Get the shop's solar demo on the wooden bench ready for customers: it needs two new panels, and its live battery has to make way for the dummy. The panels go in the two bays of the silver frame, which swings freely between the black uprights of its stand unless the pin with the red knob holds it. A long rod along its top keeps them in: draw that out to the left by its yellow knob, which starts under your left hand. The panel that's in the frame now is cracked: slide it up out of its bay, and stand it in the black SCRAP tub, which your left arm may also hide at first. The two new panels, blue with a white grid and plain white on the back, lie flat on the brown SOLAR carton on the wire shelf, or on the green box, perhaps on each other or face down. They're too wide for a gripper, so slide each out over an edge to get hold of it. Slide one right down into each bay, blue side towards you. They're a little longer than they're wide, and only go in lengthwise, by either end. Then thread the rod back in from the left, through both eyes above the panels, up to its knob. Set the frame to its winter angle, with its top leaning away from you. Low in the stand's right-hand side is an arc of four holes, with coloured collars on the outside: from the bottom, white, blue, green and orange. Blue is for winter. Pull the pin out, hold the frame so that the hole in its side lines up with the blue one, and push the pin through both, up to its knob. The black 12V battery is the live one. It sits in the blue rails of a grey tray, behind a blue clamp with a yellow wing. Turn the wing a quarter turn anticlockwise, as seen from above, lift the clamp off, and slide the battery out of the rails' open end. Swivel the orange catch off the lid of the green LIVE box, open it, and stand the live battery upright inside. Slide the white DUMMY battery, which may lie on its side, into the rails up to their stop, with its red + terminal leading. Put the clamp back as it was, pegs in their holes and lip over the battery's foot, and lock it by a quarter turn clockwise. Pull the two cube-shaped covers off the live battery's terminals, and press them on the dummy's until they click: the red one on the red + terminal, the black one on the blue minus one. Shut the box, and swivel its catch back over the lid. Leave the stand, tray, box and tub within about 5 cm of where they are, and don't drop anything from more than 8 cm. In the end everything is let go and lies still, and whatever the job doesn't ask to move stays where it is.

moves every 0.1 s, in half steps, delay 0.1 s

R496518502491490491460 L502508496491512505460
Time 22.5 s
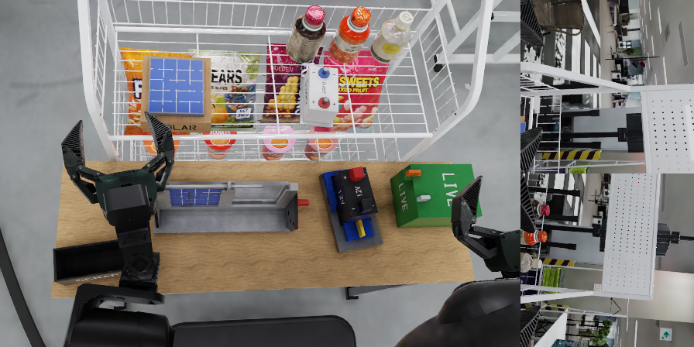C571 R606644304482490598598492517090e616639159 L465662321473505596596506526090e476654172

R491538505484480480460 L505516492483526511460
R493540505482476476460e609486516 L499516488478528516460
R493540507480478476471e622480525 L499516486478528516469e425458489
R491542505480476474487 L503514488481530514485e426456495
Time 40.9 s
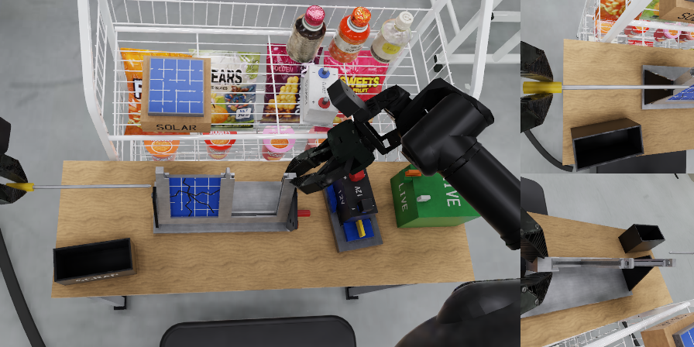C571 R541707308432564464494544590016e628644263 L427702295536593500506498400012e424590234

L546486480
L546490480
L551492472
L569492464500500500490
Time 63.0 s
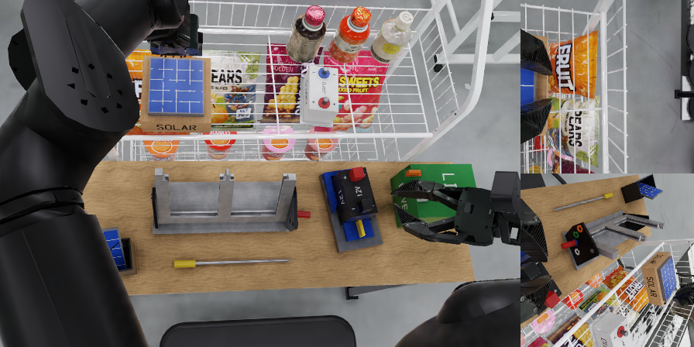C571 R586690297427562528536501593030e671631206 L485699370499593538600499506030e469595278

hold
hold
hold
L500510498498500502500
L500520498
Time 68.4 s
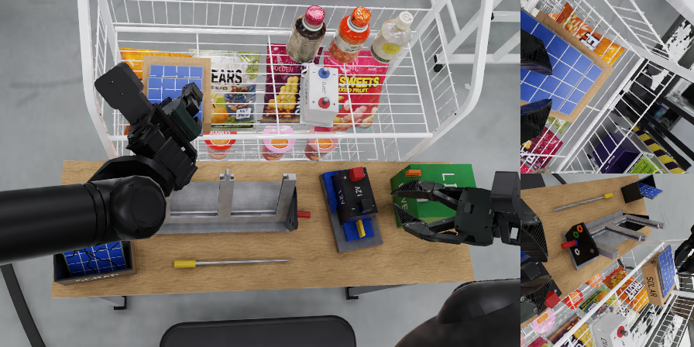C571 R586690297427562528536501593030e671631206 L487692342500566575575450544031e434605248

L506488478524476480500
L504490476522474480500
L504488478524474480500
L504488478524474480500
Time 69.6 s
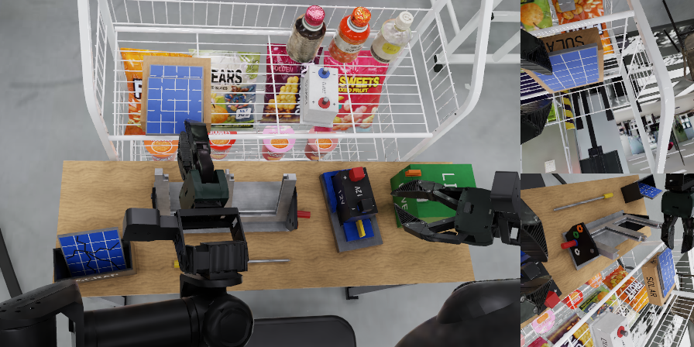C571 R586690297427562528536501593030e671631206 L492688325475528593519408533031e455650227

L486504475522470480500
L482516474522470480500
L483536486515478487500
L484556499507486495500
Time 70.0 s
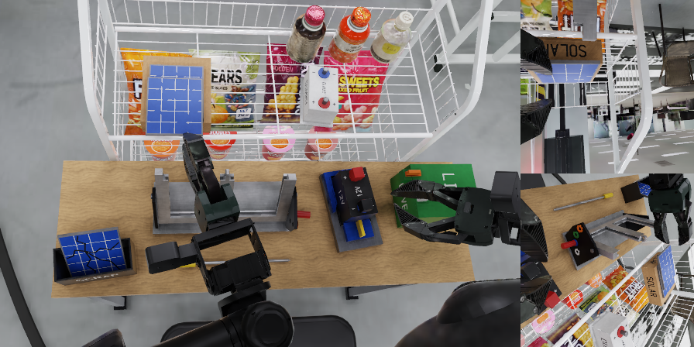C571 R586690297427562528536501593030e671631206 L492689320462519591502402521031e469660215

L480534502502492500500
L485510507
L487506509
L485506513
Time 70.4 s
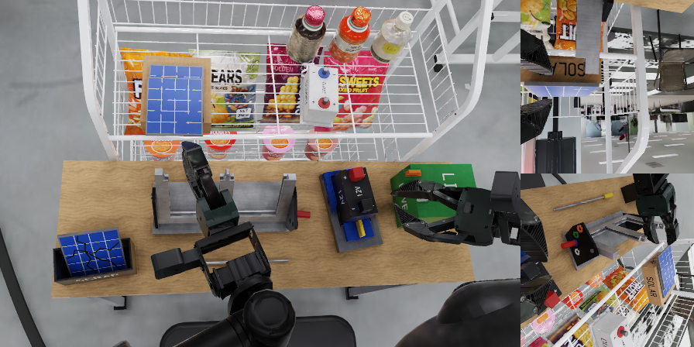C571 R586690297427562528536501593030e671631206 L491697320459518589498402519031e474662211

L484500519
L479498530
L477498536
L477498534
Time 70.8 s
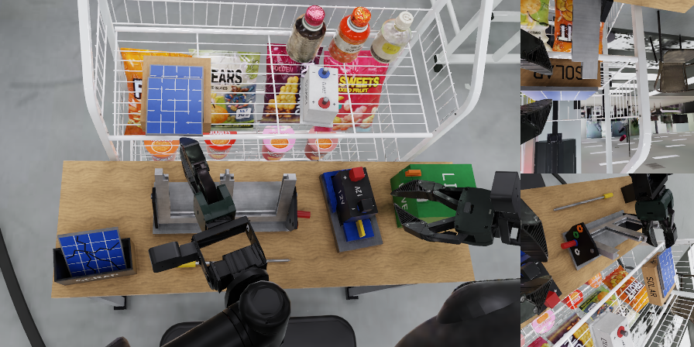C571 R586690297427562528536501593030e671631206 L490699323459519589498402520031e474662212

L482496520
L484494519
L484496519
L484494521e494496524
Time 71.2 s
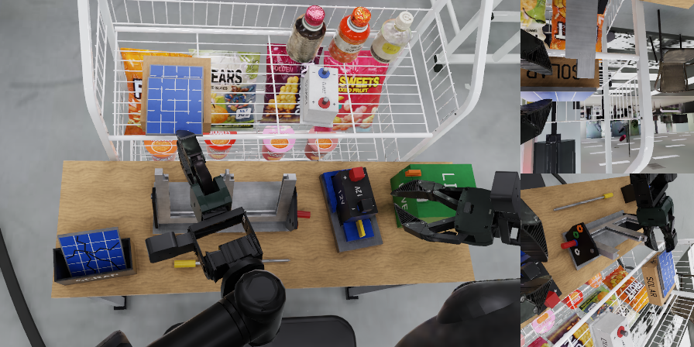C571 R586690297427562528536501593030e671631206 L488700327459519589498402520031e474662214

L484494519e494496526
L484490521
L484494519
L487494515
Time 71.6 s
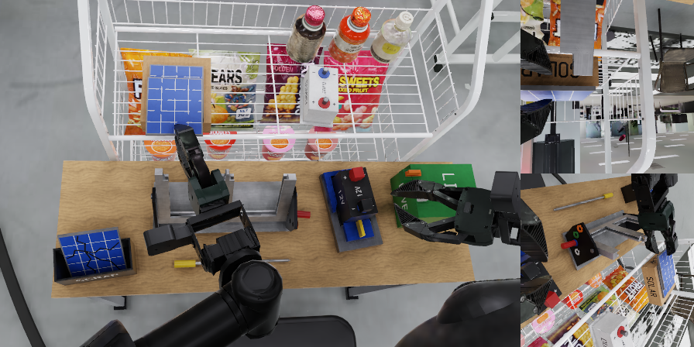C571 R586690297427562528536501593030e671631206 L487701330459519589498402520031e474661217

L487492511
L489494507
L490492505
L490492505
L490492505
L491494505
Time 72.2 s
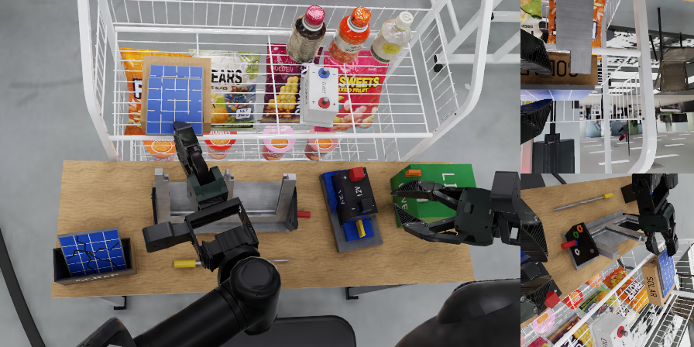C571 R586690297427562528536501593030e671631206 L487700331459518589498402520031e474661218

L494498501
L498498502
hold
hold
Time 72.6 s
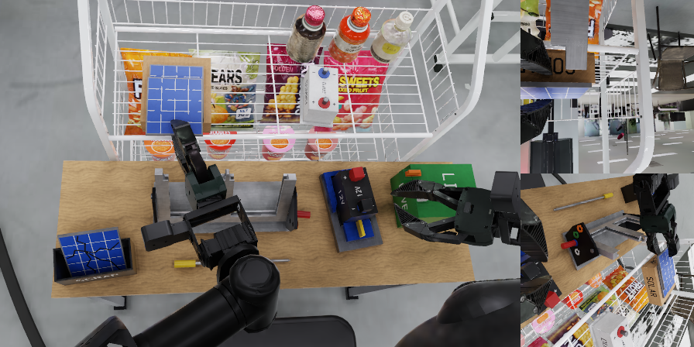C571 R586690297427562528536501593030e671631206 L485700331458518589499402519031e474661218

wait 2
L500500500500500500470
L500500500500500500470
L500500500500500500478
L500502498500500500495
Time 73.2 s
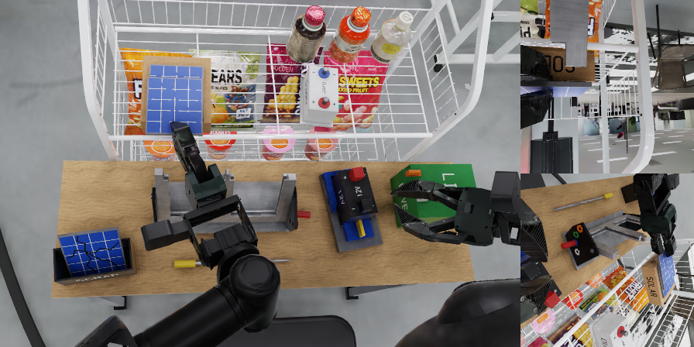C571 R586690297427562528536501593030e671631206 L485699331458517589499402518006e473661219

L500466498498500500495
L500426498498500500495
L506402503504504502495
L514404505506508503495
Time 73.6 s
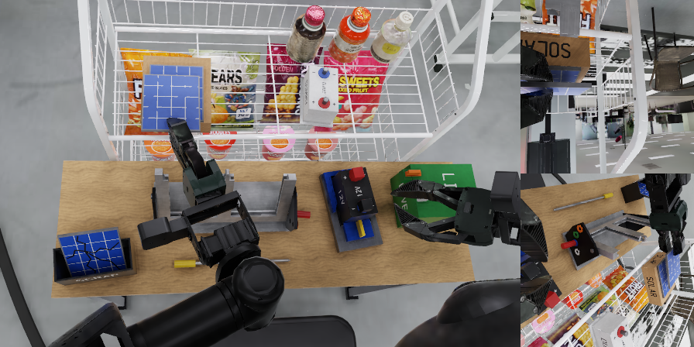C571 R586690297427562528536501593030e671631206 L484694330456520588499402521006e470659222

L516436501501520510495
L518454500500530518495
L520468498502536520495e430466476
L526478498502536520495e436466470
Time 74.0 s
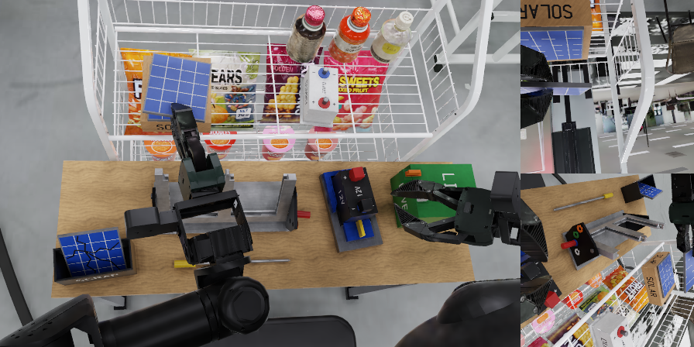C571 R586690297427562528536501593030e671631206 L488678331470515594511402519006e458653223

L519490494500532520495
L520488496502534520495
L520492496500534520495
L520492496500534520495
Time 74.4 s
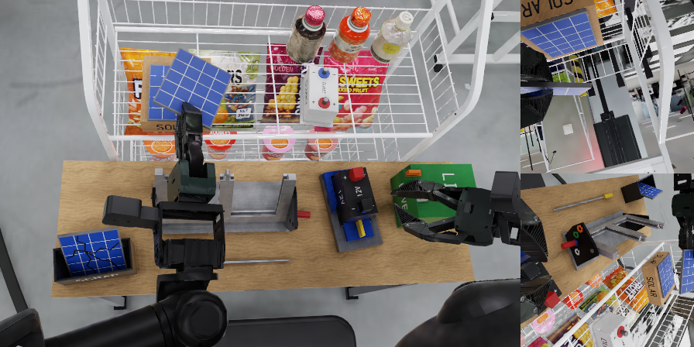C571 R586690297427562528536501593030e671631206 L492677330492512599529405514006e445645219

L522490498502534518495e444436515
L520490498502534520495e448432517
L524490496502536520495
L522490496500536520495
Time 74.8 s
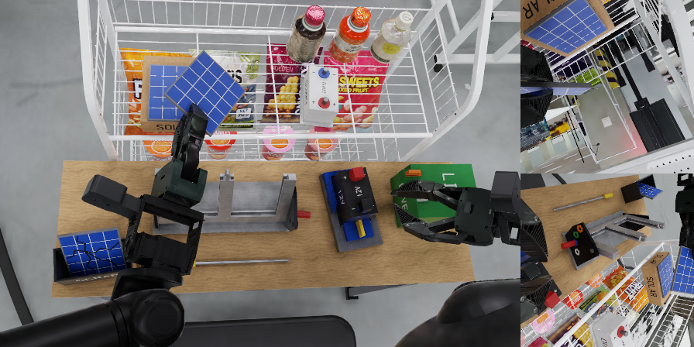C571 R586690297427562528536501593030e671631206 L496676330515513598545411505006e435633220

L518492496500534520495
L520488498502534520495
L512492499503520512495
L508492501503518510495
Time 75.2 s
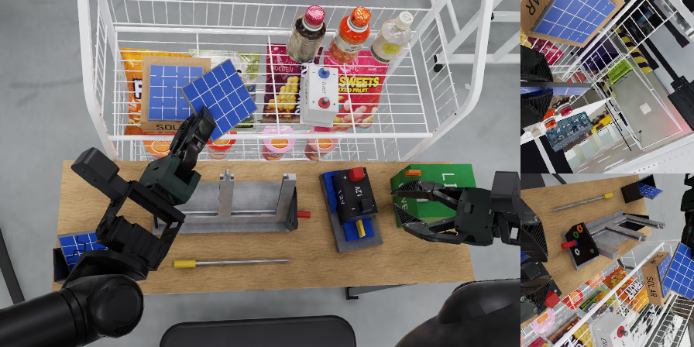C571 R586690297427562528536501593030e671631206 L500676329535517592557418493006e428622219

L516496495501526514495
L508492501501520514495
L508490501503520512495
L516492497503526514495
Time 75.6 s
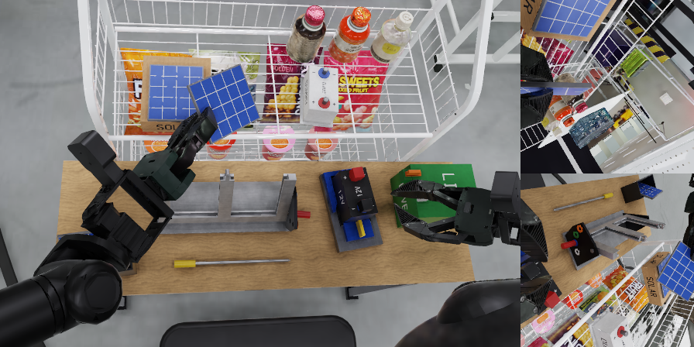C571 R586690297427562528536501593030e671631206 L502676328547520586562423485006e426617219

L506492503503520514495
L502490504503510506495
L502492502
L502496500
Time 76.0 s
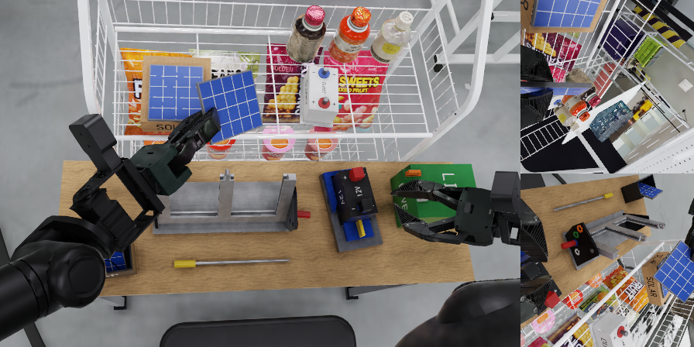C571 R586690297427562528536501593030e671631206 L504675328554523581565427477006e425614220

L500496500
L500496500
L500496500
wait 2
L508498499499514508495
L516498497501528516495
L512492503502532520495
L512494501500532520495
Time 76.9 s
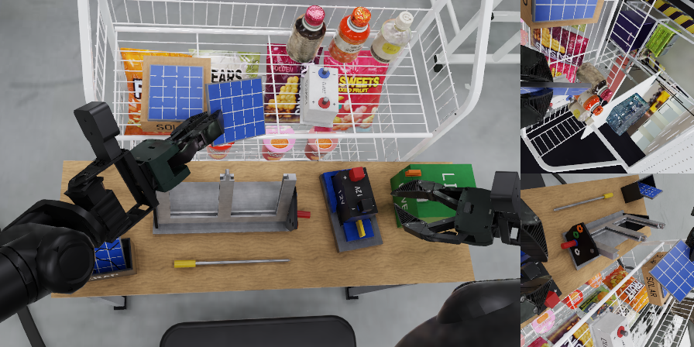C571 R586690297427562528536501593030e671631206 L507675327563528572566432468006e424611221

L512492501500532520495
L514492501502532520495
L516492503502532520495
L516494501500532520495
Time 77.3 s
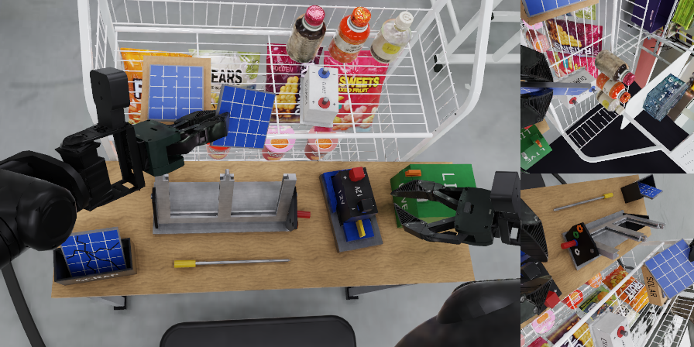C571 R586690297427562528536501593030e671631206 L510675325574538555566442451006e424608225

L514492503502532520495
L516492501502532518495
L516492501500532518495
L516494501500532520495
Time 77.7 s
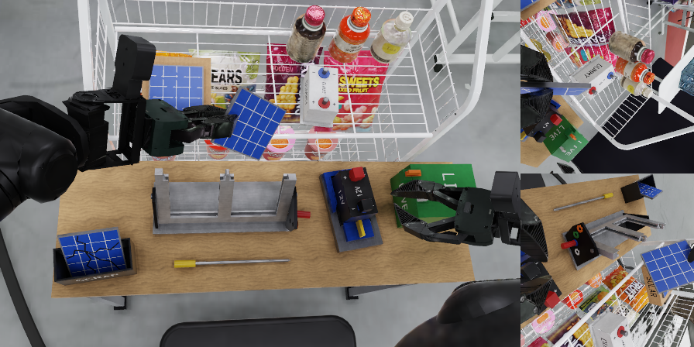C571 R586690297427562528536501593030e671631206 L513674324579550536559452436006e426608233

L516492503502532520495
L518494502500532518495
L518496500500532518495
L518498498500532520495e527476557
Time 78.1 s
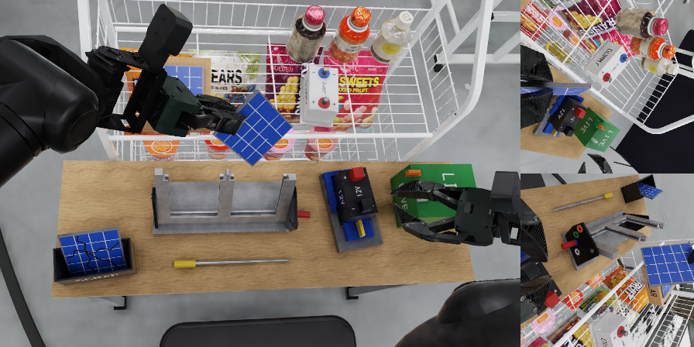C571 R586690297427562528536501593030e671631206 L517674324578561517548460422006e431606243

L516496497500532520495e531472557
L514498497500532520495
L514500497500532520495
L516500495498532520495
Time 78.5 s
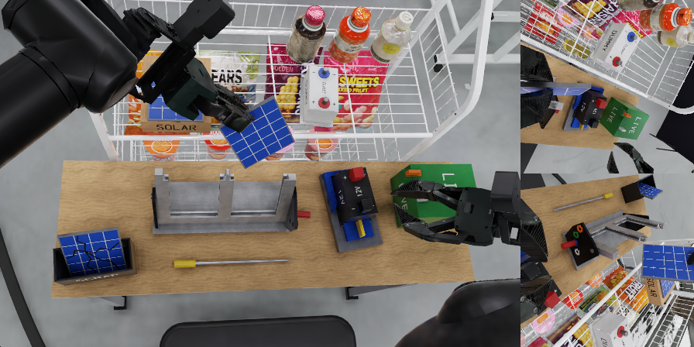C571 R586690297427562528536501593030e671631206 L520673323570572499534466412006e437602254

L512500497499518512495
L508500499501516512495
L507504495499524516495
L514498495499522512495
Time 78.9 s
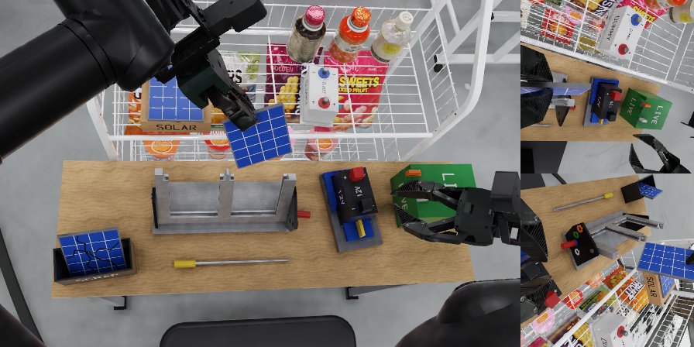C571 R586690297427562528536501593030e671631206 L522673322560579488522469407006e443598262

L510500499501520512495
L508502497501524514495
L514500497499522512495
L504502500499508506495
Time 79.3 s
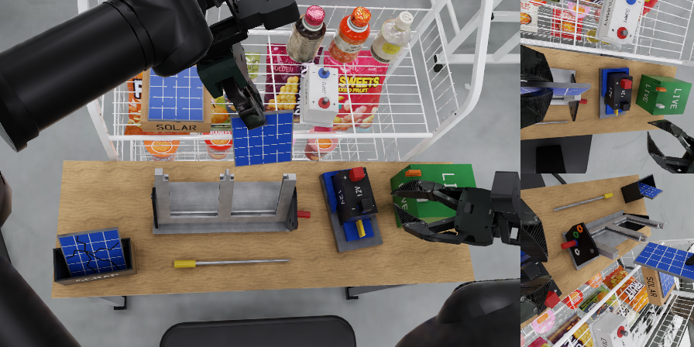C571 R586690297427562528536501593030e671631206 L524672321551584480510471405006e449595267

hold
hold
L502502496
L502502496
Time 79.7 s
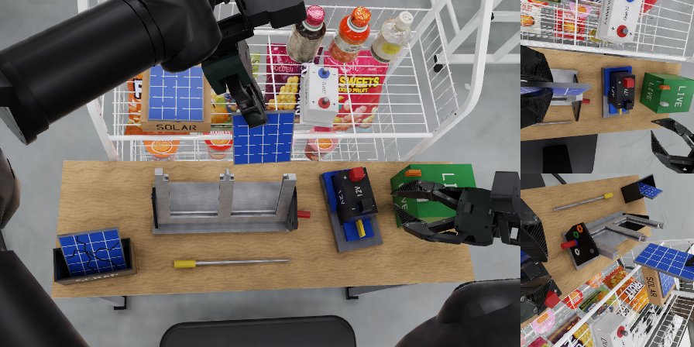C571 R586690297427562528536501593030e671631206 L525672322548585478508471405006e451594269

hold
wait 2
L501514490
L500528482502496500495
L498532480
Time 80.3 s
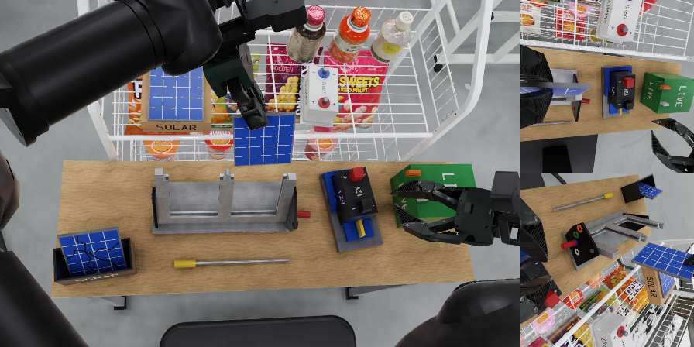C571 R586690297427562528536501593030e671631206 L525673321548585478508471404006e451595269

L499524484
L503516490
L501514492
L501514494
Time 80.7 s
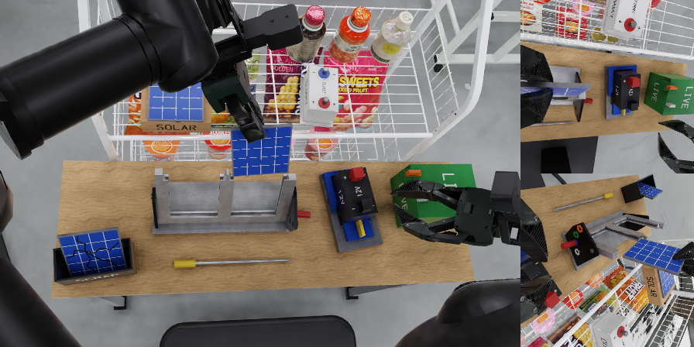C571 R586690297427562528536501593030e671631206 L525679318548585480509472405006e449597267

L501514494
L494510495
L488504497
L494504497499502506495
